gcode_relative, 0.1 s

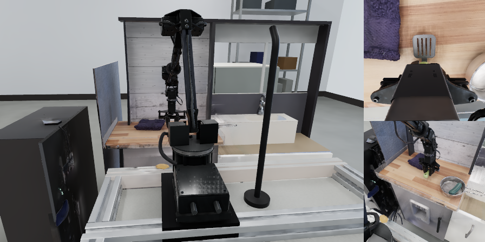R 333 31 27, -2 0 -100, -7 -100 0, 17. Camera -476 69 301, 95 -9 -30, -9 -100 1

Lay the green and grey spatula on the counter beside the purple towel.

G91 G1 X-6.6 Y22.6 Z6.7 A0.1 B0.0 C0.1 S0.0
